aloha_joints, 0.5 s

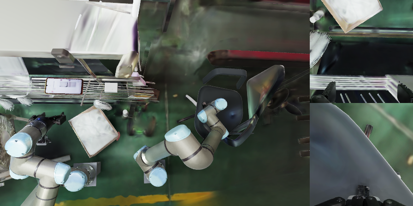R joints 35 -63 104 -136 -90 0, 454 -666 411, 4 -5 -100, 81 58 0, 1. L joints 72 -127 111 -104 -82 -14, 375 311 817, 50 0 -86, 1 100 0, 87. Camera 232 -97 1800, 20 -12 -97, -3 -99 11
[1.263, -2.217, 1.936, -1.811, -1.430, -0.241, 1.00, 0.609, -1.097, 1.822, -2.365, -1.576, 0.004, 0.01]

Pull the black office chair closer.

[1.263, -2.217, 1.936, -1.811, -1.430, -0.241, 1.00, 0.629, -1.147, 1.906, -2.393, -1.577, 0.024, 0.01]
